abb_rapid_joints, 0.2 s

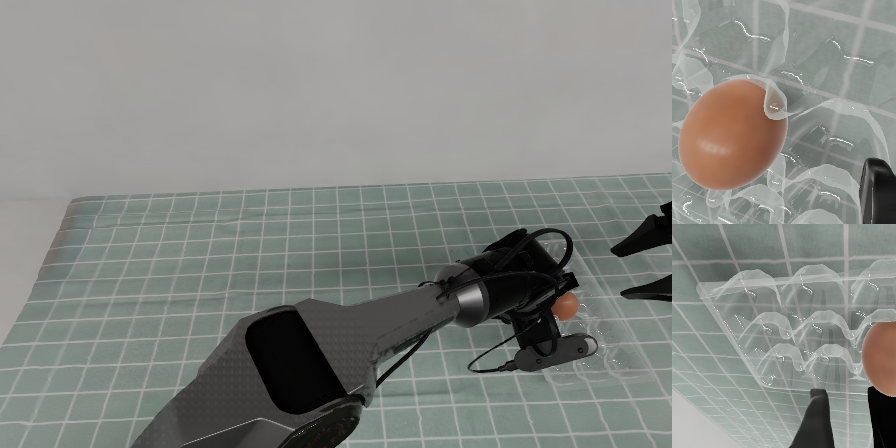R joints -25 104 -64 41 66 47, 337 -331 107, 22 55 -81, -98 15 -17, 61. L joints -57 143 -123 12 49 106, 326 -197 40, 35 -31 -89, -10 93 -36, 5. Camera 7 46 581, 67 3 -74, 0 -100 -4
T_ROB_R: MoveAbsJ [-25.3,104.2,-64.4,40.5,65.6,47.0], vmax, fine, tool0;
T_ROB_R: g_MoveTo 60.7;
T_ROB_L: MoveAbsJ [-57.1,143.0,-123.0,11.8,49.3,105.8], vmax, fine, tool0;
T_ROB_L: g_MoveTo 4.8;

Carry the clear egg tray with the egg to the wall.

T_ROB_R: g_MoveTo 60.9;
T_ROB_L: MoveAbsJ [-57.2,142.8,-124.8,12.2,49.9,105.7], vmax, fine, tool0;
T_ROB_L: g_MoveTo 3.3;
